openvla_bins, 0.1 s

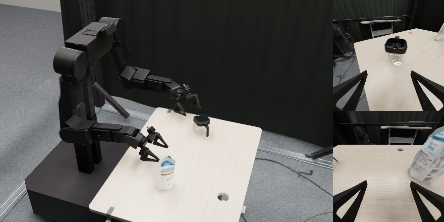R -21 192 1731, 87 49 -6, -35 53 -77, 99. L 138 -2 2036, 56 68 -48, -81 33 -48, 99. Camera 1214, 0 -83 -56

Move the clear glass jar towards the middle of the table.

128 128 128 128 128 128 253 128 130 125 127 134 131 253
